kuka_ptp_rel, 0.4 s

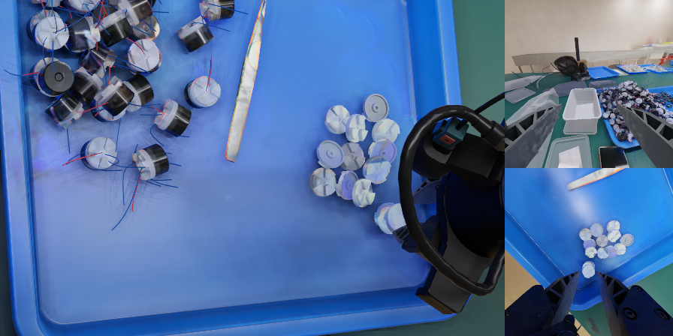R joints 24 -62 -89 -130 101 12 -19, 186 -243 38, -2 -3 -100, 84 -54 0, 26. L joints 137 -66 -92 -135 -19 11 9, 360 208 197, 96 -10 -26, -11 -99 -2, 83. Camera 157 207 726, 8 -43 -90, -3 -90 43

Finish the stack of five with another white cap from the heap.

R: PTP_REL {A1 2.66, A2 7.65, A3 4.70, A4 2.94, A5 24.15, A6 0.27, A7 -3.39}
R: GRIP(24.8)
